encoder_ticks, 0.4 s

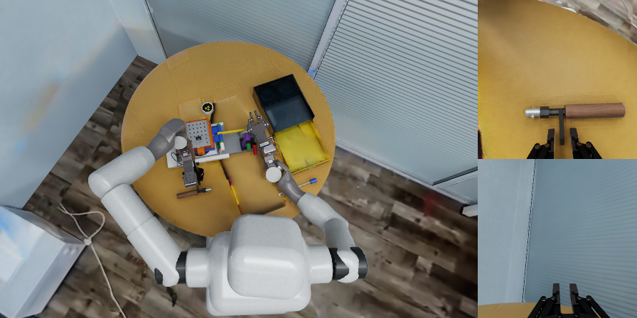R joints 24 17 -54 -72 8 -35 -33, 565 -20 202, 84 31 46, 31 -95 7, 13. L joints -102 38 135 -81 -23 -53 -69, 320 228 49, -49 -9 -87, -20 98 1, 19. Camera 38 52 1227, 31 -1 -95, -2 -100 0
2325,2236,1438,1230,2141,1646,1671,13,886,2476,3588,1124,1791,1449,1260,19

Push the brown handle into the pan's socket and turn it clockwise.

2325,2236,1438,1230,2141,1646,1671,13,901,2483,3584,1109,1821,1464,1283,11
